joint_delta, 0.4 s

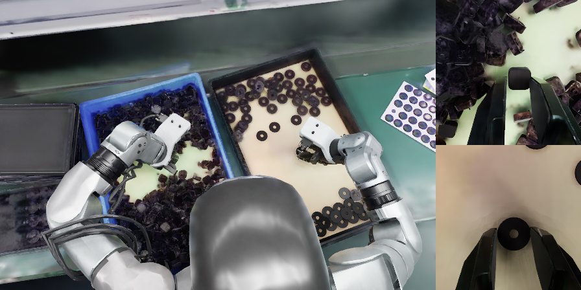R joints -26 -44 6 -4 -2 48 64, 278 -199 15, 31 41 -86, 75 -66 -5, 27. L joints -78 57 -64 5 -88 72 8, 289 126 33, 16 -19 -97, -66 -75 4, 18. Camera 50 46 756, 34 -4 -94, -11 -99 1

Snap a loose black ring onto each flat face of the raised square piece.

R548500344534617387584473 L449584529493542478214482
